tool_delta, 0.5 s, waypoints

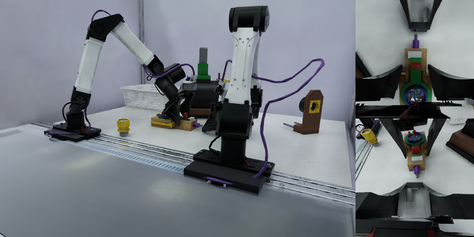R 116 258 945, -81 25 53, 56 5 83, 46. L 24 249 1014, 61 71 -35, -50 0 -86, 77. Camera 284, 0 23 97, 100 0 0

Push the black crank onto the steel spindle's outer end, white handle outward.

R506498501502503499455 L500500500500500500499
